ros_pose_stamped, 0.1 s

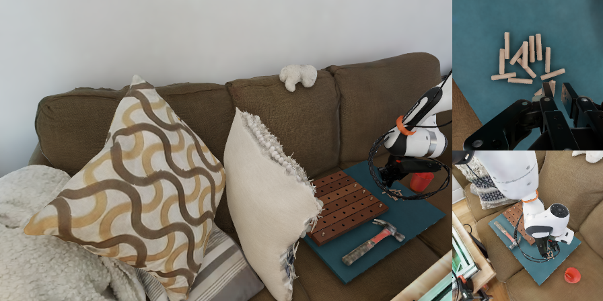R 466 -284 84, -2 1 -100, 35 94 0, 18. Camera 1 733 880, 70 -37 -60, -43 -90 5
pose: {position: {x: 0.4656, y: -0.2843, z: 0.0836}, orientation: {x: -0.176, y: -0.984, z: -0.002, w: 0.013}}
gripper: {position: 0.0182}

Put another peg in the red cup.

pose: {position: {x: 0.4676, y: -0.2845, z: 0.0727}, orientation: {x: -0.180, y: -0.984, z: 0.002, w: 0.001}}
gripper: {position: 0.0183}
